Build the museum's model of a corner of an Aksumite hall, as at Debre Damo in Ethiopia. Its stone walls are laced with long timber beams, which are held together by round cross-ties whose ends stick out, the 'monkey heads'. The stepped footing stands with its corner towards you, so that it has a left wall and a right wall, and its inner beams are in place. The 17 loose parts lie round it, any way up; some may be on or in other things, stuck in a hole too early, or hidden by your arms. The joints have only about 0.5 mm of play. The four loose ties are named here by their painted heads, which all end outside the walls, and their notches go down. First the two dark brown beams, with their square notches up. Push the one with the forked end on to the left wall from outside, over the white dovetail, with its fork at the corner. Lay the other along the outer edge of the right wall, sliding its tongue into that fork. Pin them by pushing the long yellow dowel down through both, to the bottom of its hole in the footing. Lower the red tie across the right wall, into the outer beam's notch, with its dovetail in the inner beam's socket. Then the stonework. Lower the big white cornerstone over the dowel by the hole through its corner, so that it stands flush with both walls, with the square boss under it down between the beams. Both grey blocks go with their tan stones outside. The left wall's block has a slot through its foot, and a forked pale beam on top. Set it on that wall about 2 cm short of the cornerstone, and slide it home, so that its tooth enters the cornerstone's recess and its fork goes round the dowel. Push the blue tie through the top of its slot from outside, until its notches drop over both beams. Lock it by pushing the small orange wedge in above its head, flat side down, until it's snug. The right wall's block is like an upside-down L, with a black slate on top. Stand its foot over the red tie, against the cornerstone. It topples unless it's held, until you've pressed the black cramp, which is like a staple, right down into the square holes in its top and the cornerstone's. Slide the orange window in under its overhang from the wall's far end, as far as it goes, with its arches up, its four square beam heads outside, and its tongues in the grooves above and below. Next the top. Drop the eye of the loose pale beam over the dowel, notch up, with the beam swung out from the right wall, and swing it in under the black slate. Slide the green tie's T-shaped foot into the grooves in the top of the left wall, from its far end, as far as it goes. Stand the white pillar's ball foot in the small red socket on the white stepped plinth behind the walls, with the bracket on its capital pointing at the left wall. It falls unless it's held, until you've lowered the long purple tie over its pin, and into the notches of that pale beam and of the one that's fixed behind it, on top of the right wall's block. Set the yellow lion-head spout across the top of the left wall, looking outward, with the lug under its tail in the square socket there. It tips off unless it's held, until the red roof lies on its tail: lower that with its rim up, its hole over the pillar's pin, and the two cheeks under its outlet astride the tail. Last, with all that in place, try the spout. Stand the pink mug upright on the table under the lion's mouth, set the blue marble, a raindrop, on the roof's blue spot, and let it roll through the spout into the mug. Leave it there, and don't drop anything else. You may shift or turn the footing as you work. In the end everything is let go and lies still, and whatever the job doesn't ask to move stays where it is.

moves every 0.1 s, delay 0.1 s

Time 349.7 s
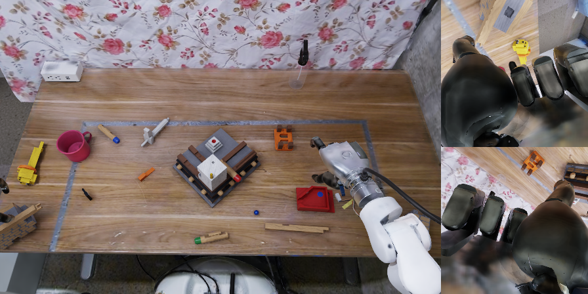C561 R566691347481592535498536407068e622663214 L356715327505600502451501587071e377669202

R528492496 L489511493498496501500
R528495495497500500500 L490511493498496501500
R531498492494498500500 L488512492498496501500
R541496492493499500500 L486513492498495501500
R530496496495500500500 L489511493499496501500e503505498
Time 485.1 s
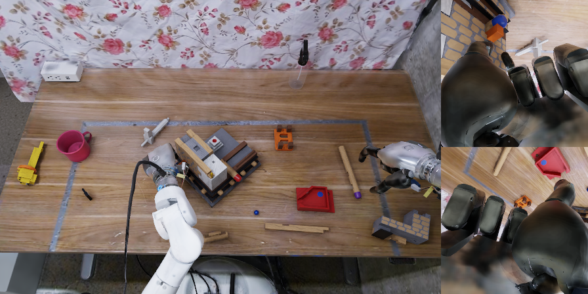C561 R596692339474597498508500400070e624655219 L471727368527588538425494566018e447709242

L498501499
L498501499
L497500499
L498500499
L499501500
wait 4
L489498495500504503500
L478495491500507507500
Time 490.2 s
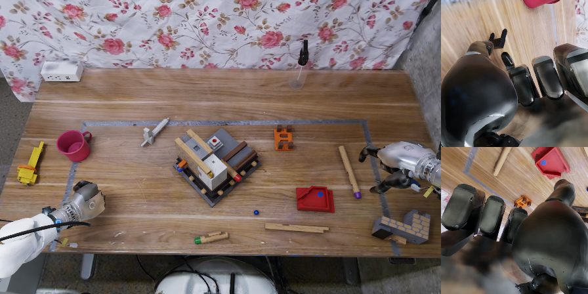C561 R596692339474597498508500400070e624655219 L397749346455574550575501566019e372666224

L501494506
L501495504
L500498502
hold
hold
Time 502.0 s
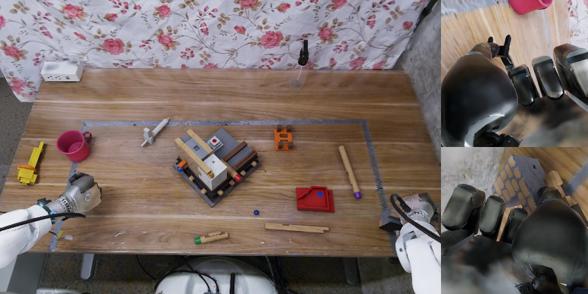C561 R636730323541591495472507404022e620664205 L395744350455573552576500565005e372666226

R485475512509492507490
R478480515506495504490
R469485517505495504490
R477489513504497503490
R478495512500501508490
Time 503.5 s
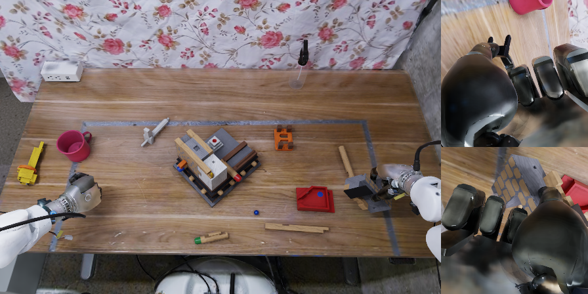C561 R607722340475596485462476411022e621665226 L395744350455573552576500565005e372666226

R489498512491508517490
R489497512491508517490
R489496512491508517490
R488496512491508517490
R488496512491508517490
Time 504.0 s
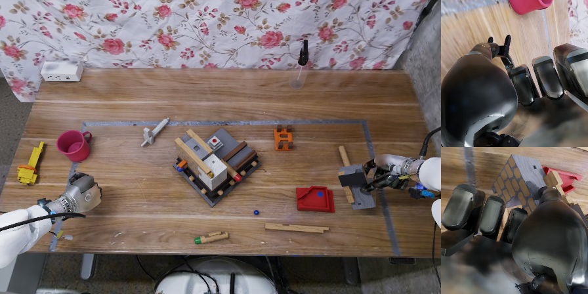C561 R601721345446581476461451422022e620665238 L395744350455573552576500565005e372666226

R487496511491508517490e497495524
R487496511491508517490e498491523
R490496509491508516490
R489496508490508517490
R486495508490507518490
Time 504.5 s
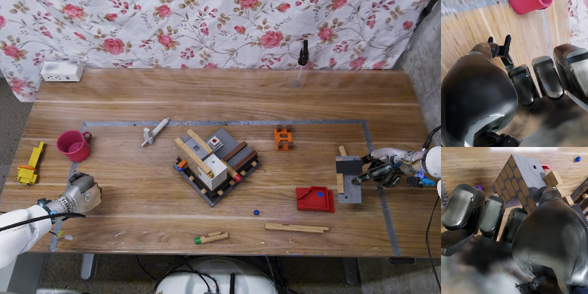C561 R595719349422557475469430436022e618664249 L395744350455573552576500565005e372666226

R486494509491507517490e495493521
R486493508491508517490e497490518
R489494506490508516490
R487494505489508517490
R483492506490507518490
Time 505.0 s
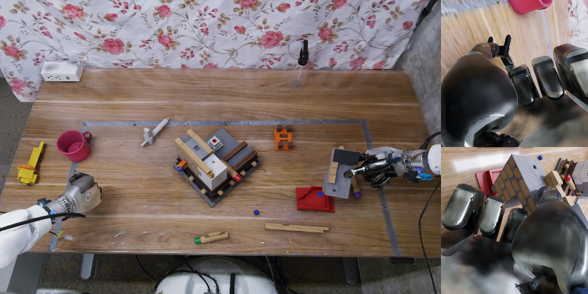C561 R588716352406528479485414451022e615664258 L395744350455573552576500565005e372666226

R483491506490507517490e495495514
R483490505490508517490e497493512
R484491504489508516490
R483491504489508516490
R478487505490507518490
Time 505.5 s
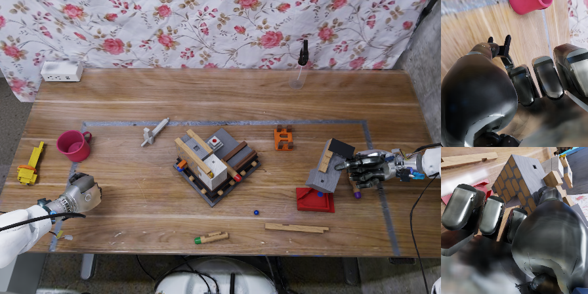C561 R580712355400497491506406467022e612664264 L395744350455573552576500565005e372666226

R477485505490507518490
R472486508493506512490e499499502
R467489511496504507490e500497502
R468492509497501504490
R467493510497500503490
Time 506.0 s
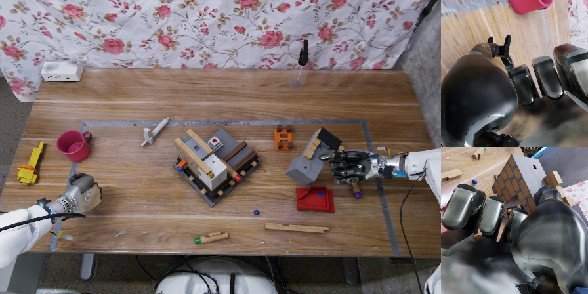C561 R567706360402478502521405476022e610665266 L395744350455573552576500565005e372666226

R464492513499500501490
R462489514500501500490
R472490510
R472491509499500501490
R469494512498501500490e492500511
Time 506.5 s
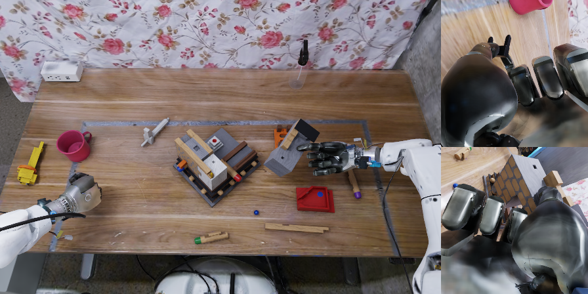C561 R553705366402480505519404478022e606667270 L395744350455573552576500565005e372666226

R461490513499501501490e489500513
R472492508
R471494508498500500490
R468494512497502498490
R460491513498502499490
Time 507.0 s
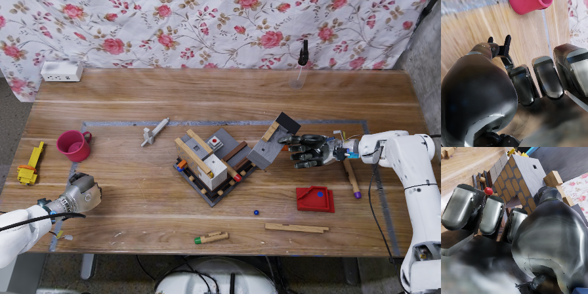C561 R539704372402483509515403482022e601669275 L395744350455573552576500565005e372666226

R471490508
R471494507497503499490
R468500510494506497490e483504511
R460497508494505498490e478505513
R473509502491508495490
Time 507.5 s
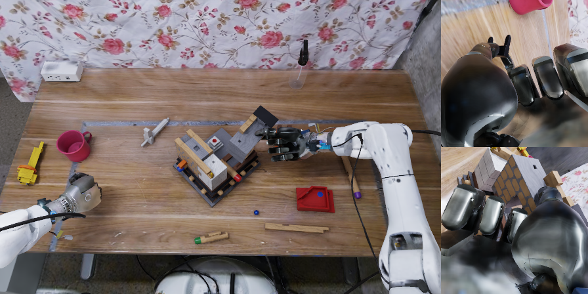C561 R523705377402490517508401488022e593672279 L395744350455573552576500565005e372666226

R484517497490510493490
R493515495492507495490
R493517494494505497490
R493515495496503499490e505501496
R494513496497502500490e509497496
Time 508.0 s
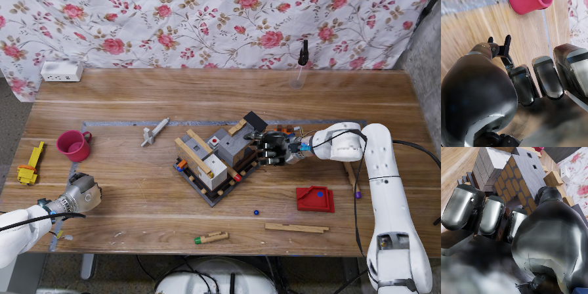C561 R519712376404499529501400498022e590675280 L395744350455573552576500565005e372666226

R496513496497501498490
R496508497
R495503498
R496504499e510493498
R495506498e512491498
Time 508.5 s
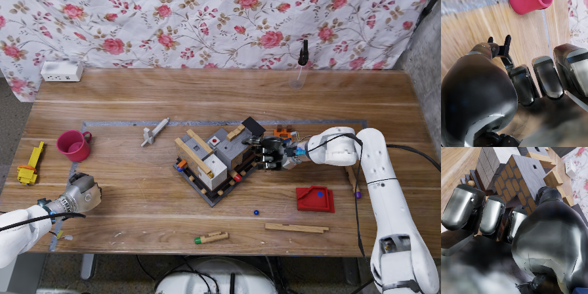C561 R518716376405501531499400501022e592674279 L395744350455573552576500565005e372666226

R497507497
R496505497
R495503498
R496501499e505496499
R497500499e505496499
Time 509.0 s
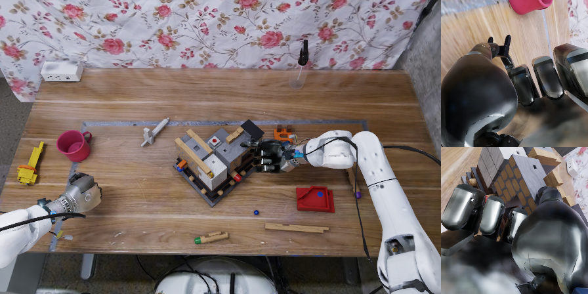C561 R518720375405502530498400501022e595672278 L395744350455573552576500565005e372666226

R498498500
R497497500
R497497500
R497497500
R497498500
R498498500
hold
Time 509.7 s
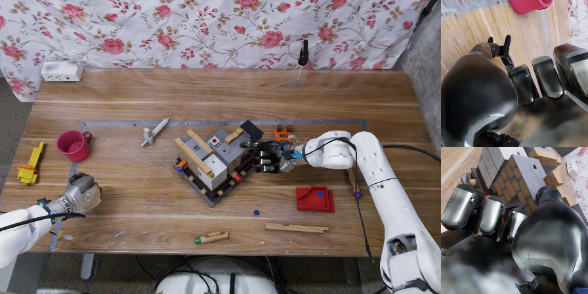C561 R518719375405502530499400501022e595672278 L395744350455573552576500565005e372666226

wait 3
R499501499
R498503499
R498505499
R499506498501500499490
R500505498e505496499
R501503499e505494500
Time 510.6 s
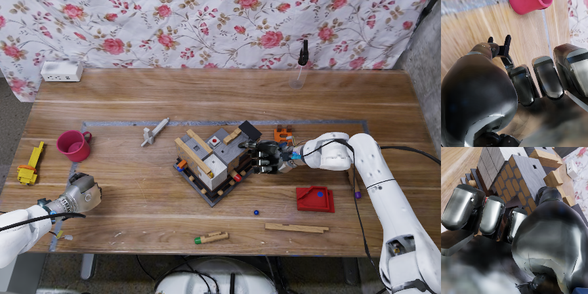C561 R516720374405501530499400500022e595672278 L395744350455573552576500565005e372666226

R502502500
hold
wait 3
R500502499
R499503498
R499503498
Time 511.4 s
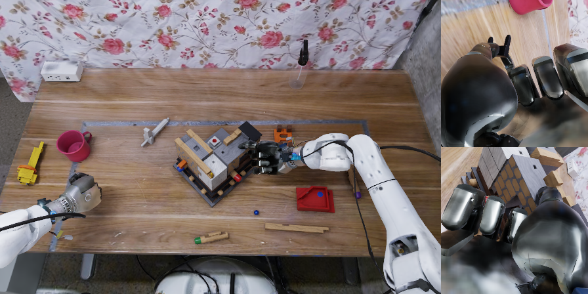C561 R516721374405502530498400500022e597671277 L395744350455573552576500565005e372666226

R500503499
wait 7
R500502500
R500503500
R500504500
R499505500
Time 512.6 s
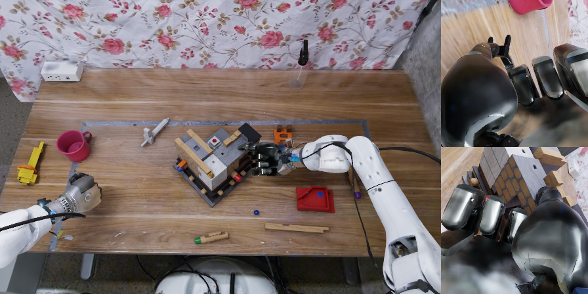C561 R516722374405502530498400500022e597671277 L395744350455573552576500565005e372666226

R499505500
R500505500e503495501
R500503500e503494502
R500502499
hold
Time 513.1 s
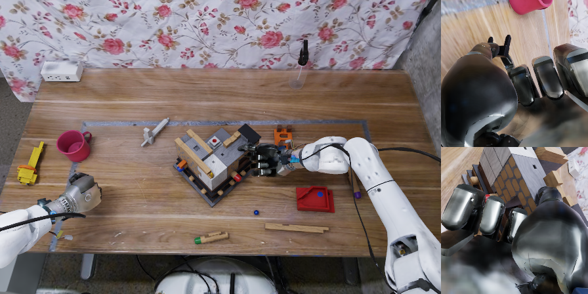C561 R516723374405501530499400500022e597670277 L395744350455573552576500565005e372666226

hold
hold
L508477502500499499499
L515455503500498498499
L522442506502495493499
L524444505502492489499
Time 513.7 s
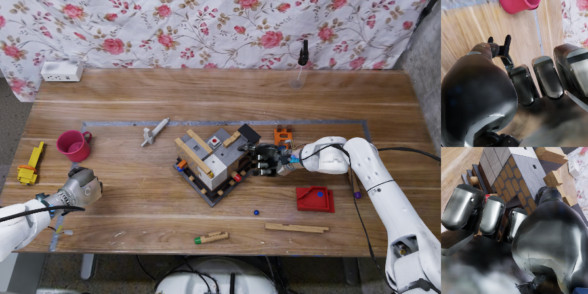C561 R516723374405501530498400500022e597670277 L401730351457575550573496569005e372665225

L527447505502490487499
L529446507502489486499
L531444511503489485499
L530444513504489485499
L531448512504488485499
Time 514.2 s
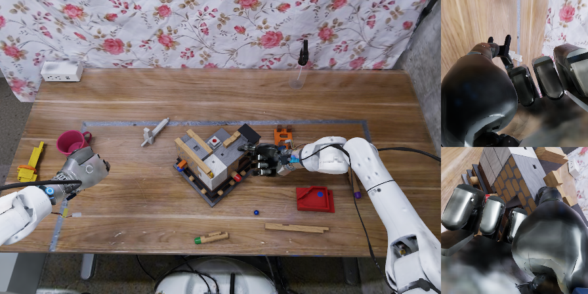C561 R516723374405501530498400500022e597670277 L415707352469586541555481582005e373668226

L532451511504488485499
L534456510504489484499
L534459510504488484499
L534463510503488484499
L537465509503489484499
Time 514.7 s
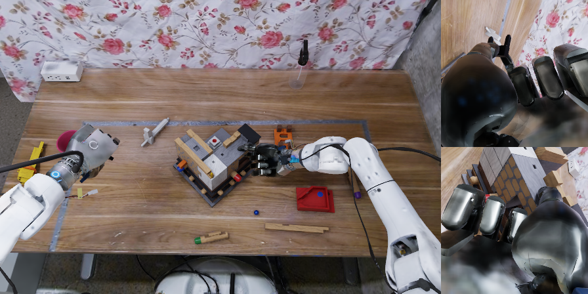C561 R516723374405501530498400500022e597670277 L430689355484591537527468591005e376674231

L536468509504489484499e516524525
L537470509504489483499e520526527
L526479507503494489499
L526480507503494489499
L528482508503490486499
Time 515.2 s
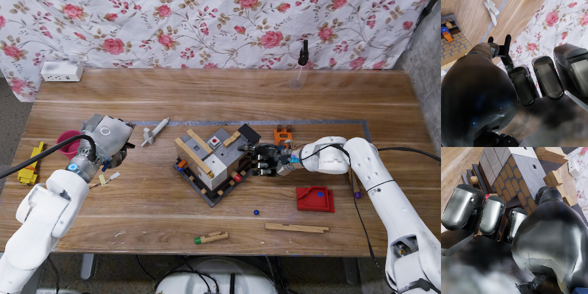C561 R516723374405501530498400500022e597670277 L443681358497593537503463593005e384683241

L538483507503490483499
L540484507503490483499
L540487508503490482499
L542490508503490482499
L541496507502490482499
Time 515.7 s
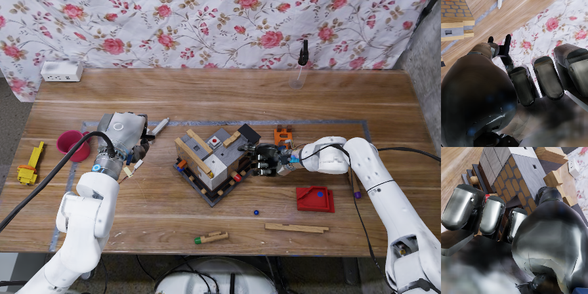C561 R516723374405501530498400500022e597670277 L458678360514590542472463589005e401695251

L542500507501490482499
L541505507501490482499
L543509507502490482499
L541514506501490482499
L540519505500490482499
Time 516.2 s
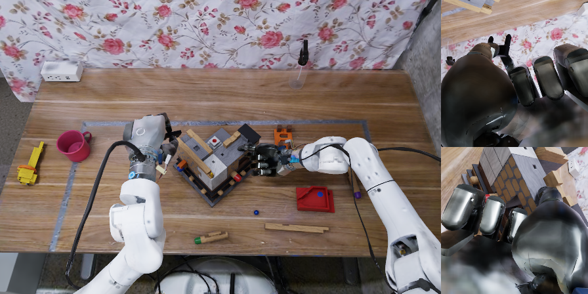C561 R516723374405501530498400500022e597670277 L474681364530582549445472579005e425705254

L527516502499494489499
L526520501499495490499
L524522503501491488499
L525524501499493489499e543504479
L525527500498494490499e544502475
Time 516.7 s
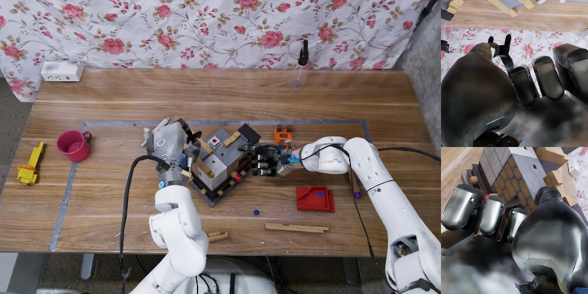C561 R516723374405501530498400500022e597670277 L486689365538575555431483571005e445707249

L523530501499492488499
L524533500498493488499
L520530500499496493499e530497478
L514525500500497497499e525497478
L511527498498498497499
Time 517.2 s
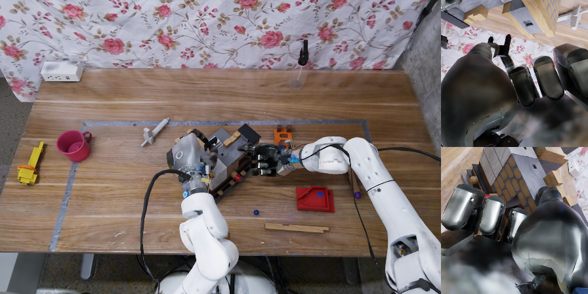C561 R516723374405501530498400500022e597670277 L495701367542568559423493563005e459707240

L509522499498499497499
L506516500
L505512500
L505510500499499499499
L503509500
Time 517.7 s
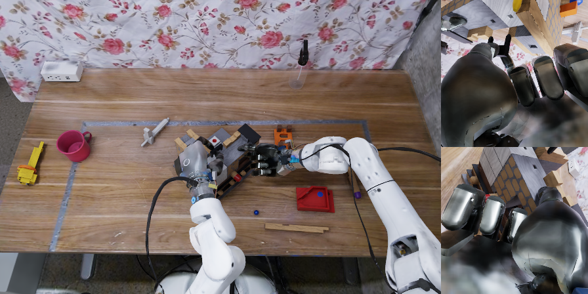C561 R516723374405501530498400500022e597670277 L498709367543568559422496562005e463706236

L502509499
L500509499
L500508499
L500507499
L501505499
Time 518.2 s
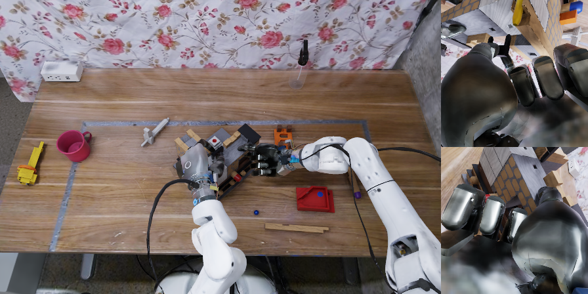C561 R516723374405501530498400500022e597670277 L498712367544568559421497562005e464706235

L501503500
hold
hold
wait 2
L501502499500500501499
L501504498
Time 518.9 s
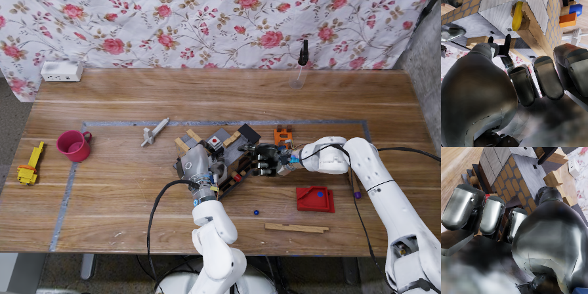C561 R516723374405501530498400500022e597670277 L498713367543568559421497562005e464706234

L502503498
L502502498
L502501499
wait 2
L501502499
L501503499
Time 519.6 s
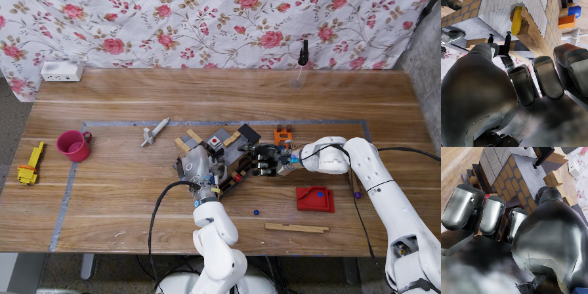C561 R516723374405501530498400500022e597670277 L499714366543568559421496562005e464706234

L500504499
L500505500
L499505500
L499505500
L500504500e495502503
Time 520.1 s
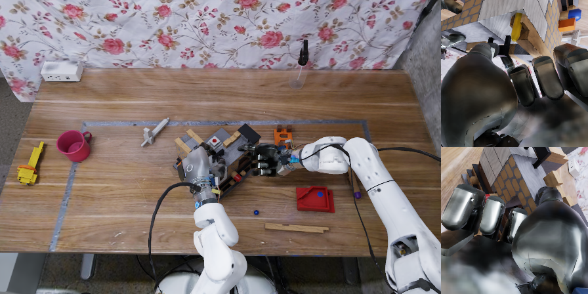C561 R516723374405501530498400500022e597670277 L499715366543568559421496562005e464706233

L500503500e495502503
hold
hold
hold
L501502501499501502499
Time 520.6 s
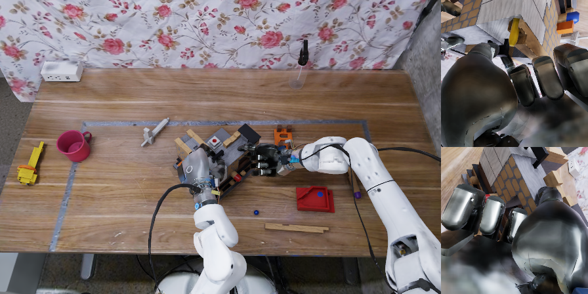C561 R516723374405501530498400500022e597670277 L498716366543568559421496562005e463707234

L501505501497502504499
L501504501498501503499
L501503501
L501503500
L501503500
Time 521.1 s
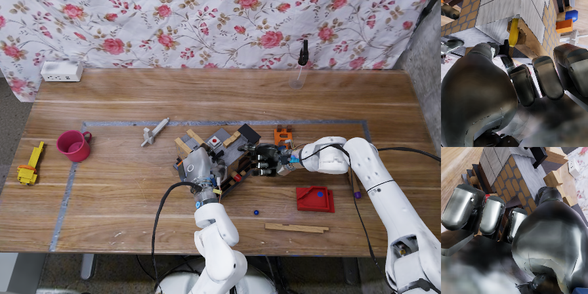C561 R516723374405501530498400500022e597670277 L499716366541571558422494562004e462707235

L500503500
L500503500
L501503500
L501503500
L501503500
L501503500
L500503500
L500503500
L501502500
L501502500499500499514
L501501500499500499512
L501502500499500500507
hold
L500497500
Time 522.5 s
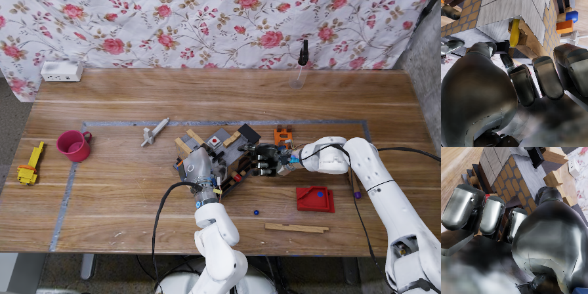C561 R516723374405501530498400500022e597670277 L499717366541571557422494562011e462707236

L500494500
L500487500
L500481501
L501474502
L500470503e505497505
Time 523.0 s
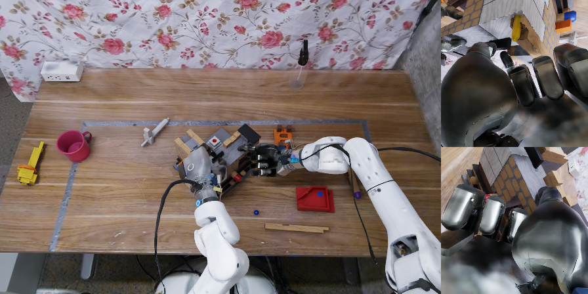C561 R516723374405501530498400500022e597670277 L499713365541573555422497563011e463706237

L499477504e505498501
L500488503
L498494502
L498494502
L498494502
L498494502
L498495501
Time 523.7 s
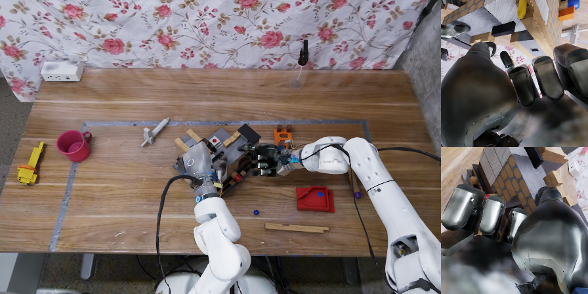C561 R516723374405501530498400500022e597670277 L499709365541572556422495563011e464706238

L499497501
L500498501
hold
hold
hold
L502495501502506502488
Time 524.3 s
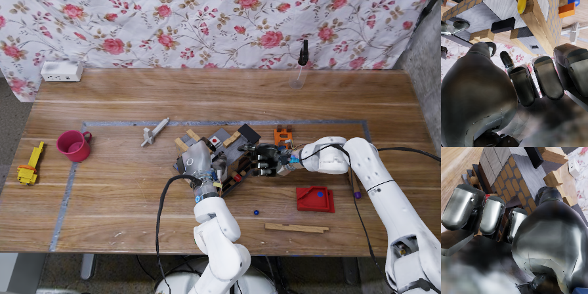C561 R516723374405501530498400500022e597670277 L499708366541571557422495562011e462706238

L504491503503511503488
L501498503503513506500
L500505502503514507500
L497512498502515508500
L494514495501513508500
